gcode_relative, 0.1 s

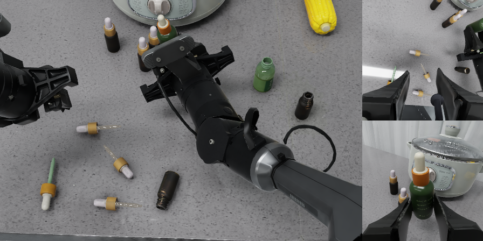R 501 28 95, 90 36 -24, 41 -90 18, 31. L 345 181 170, 39 -20 -90, 18 -94 29, 38. Camera 11 -15 690, 51 4 -86, 3 -100 -2

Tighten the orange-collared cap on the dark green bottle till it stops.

T1 G91 G1 X8.0 Y-2.5 Z-0.7 A1.1 B0.1 C-3.4 S20.8
T2 G91 G1 X0.2 Y-0.2 Z-0.4 A0.1 B0.0 C0.1 S38.2
